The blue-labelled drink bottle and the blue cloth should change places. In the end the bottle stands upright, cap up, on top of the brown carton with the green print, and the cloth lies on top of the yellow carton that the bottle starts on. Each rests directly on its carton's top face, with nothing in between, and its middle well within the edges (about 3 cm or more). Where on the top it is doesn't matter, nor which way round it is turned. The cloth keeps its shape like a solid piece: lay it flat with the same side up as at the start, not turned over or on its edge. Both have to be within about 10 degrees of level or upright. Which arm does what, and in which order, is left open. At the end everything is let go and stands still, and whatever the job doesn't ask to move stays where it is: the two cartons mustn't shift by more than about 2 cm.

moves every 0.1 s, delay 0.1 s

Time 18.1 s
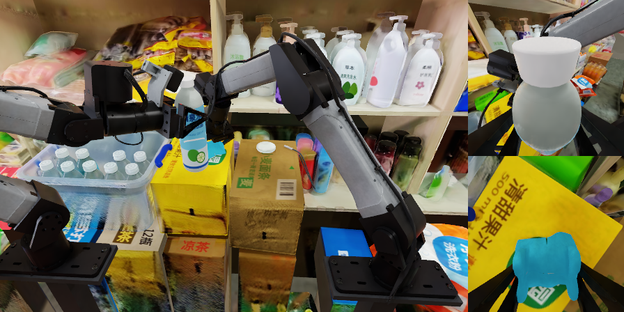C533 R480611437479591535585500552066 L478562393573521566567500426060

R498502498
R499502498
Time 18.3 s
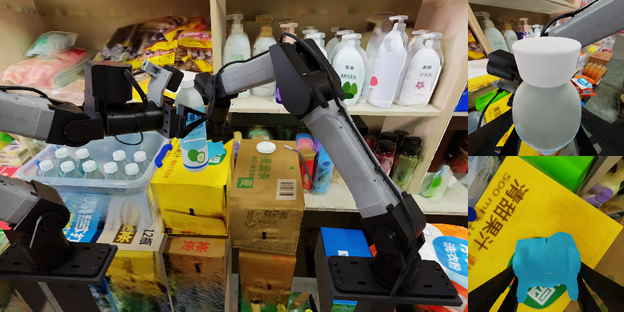C533 R479611437479591535585500552066 L478562393573521566567500426060

R500502499
R501502499
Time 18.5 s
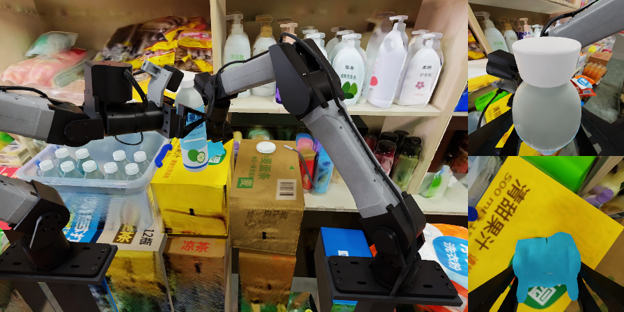C533 R479611437479591535585500553066 L478562393573521566567500426060

hold
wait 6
R501501499500500500533
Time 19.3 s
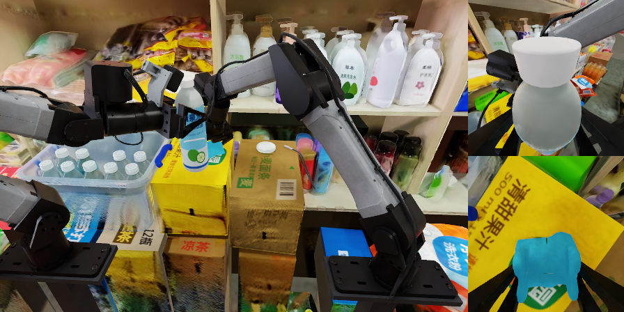C533 R479611437479591535585500553066 L478562393573521566567500426060

R501501499500500499533
R501502499500500499517
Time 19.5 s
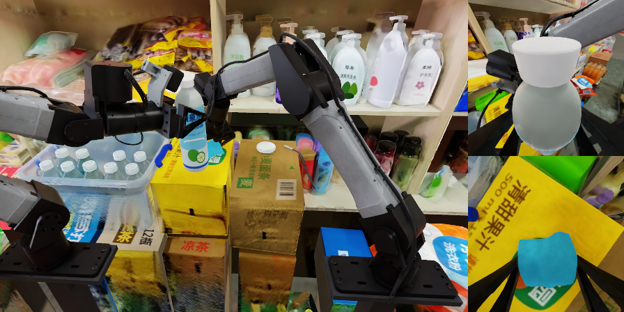C533 R479611437478591535585500553097 L478562393573521566567500426060

R502502498
R502502498
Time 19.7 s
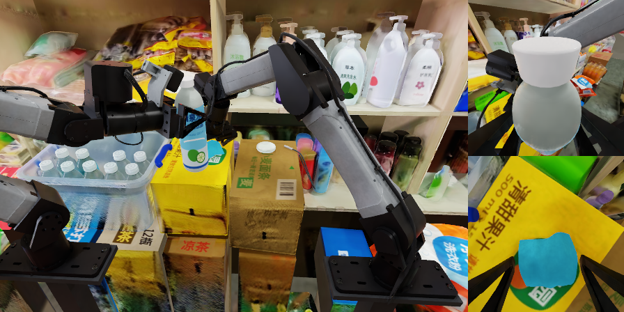C533 R479611437478591535585500553097 L478562393573521566567500426060

R502502498
R501486499
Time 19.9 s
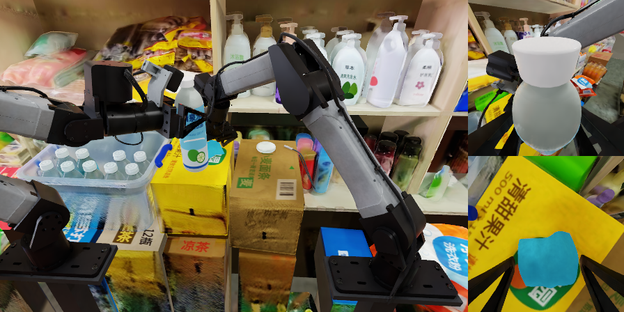C533 R479612436479591535585500553097 L478562393573521566567500426060

R500472500
R499448502
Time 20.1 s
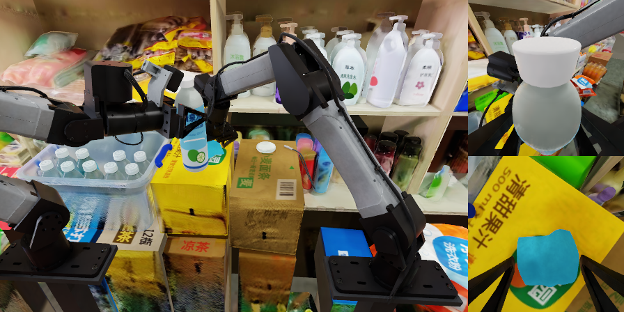C533 R480612435481593532585499553097 L478562393573521566567500426060

R494426507504500503500
R504417508506502505500
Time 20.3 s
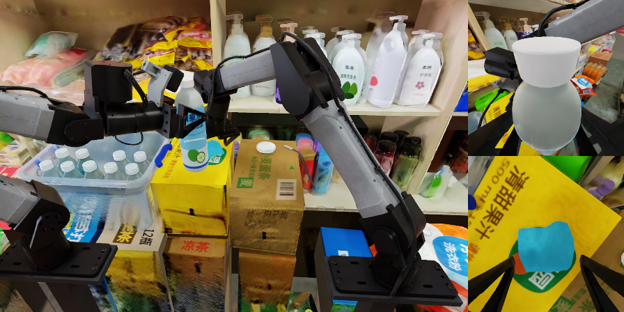C533 R481604434483594529585499553097 L478562393573521566567500426060

R517420505506503506500
R540435498505506505500
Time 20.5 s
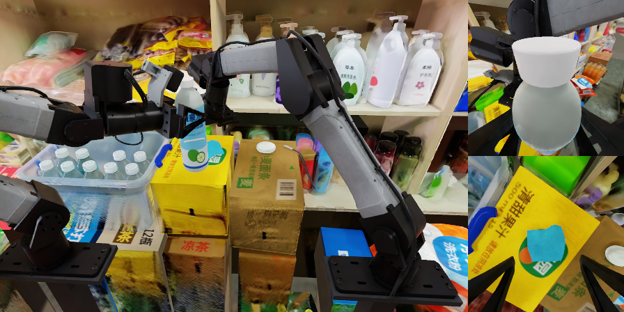C533 R482597433484594529585499553097 L478562393573521566567500426060

R554439498507509506500
R568451495507511505500
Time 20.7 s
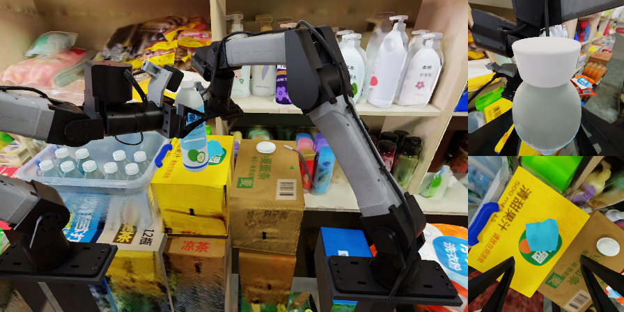C533 R489590432483594531587499550097 L478562393573521566567500426060

R571465493506511504500
R571476489504510502500 L511500505
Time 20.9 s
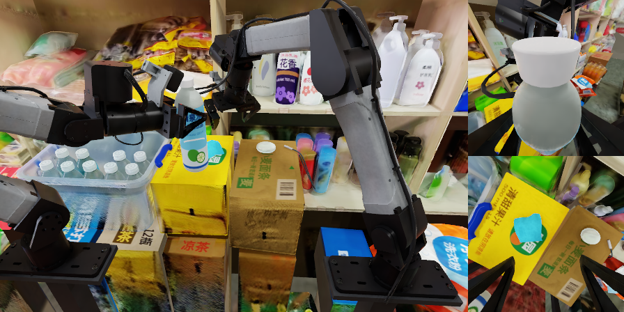C533 R501586431484593534590499544097 L478562393573521566567500426060

R570481487503510502500 L523500510500501499490
R569480487504510502500 L542500519500502500490
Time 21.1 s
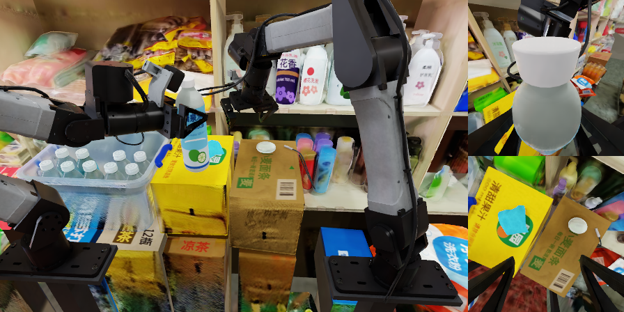C533 R510586429486593534592499540097 L480563394573520565566500425060

R568478488504510503500 L554497526500502500490
R567478488505509503500 L561493530501503499490
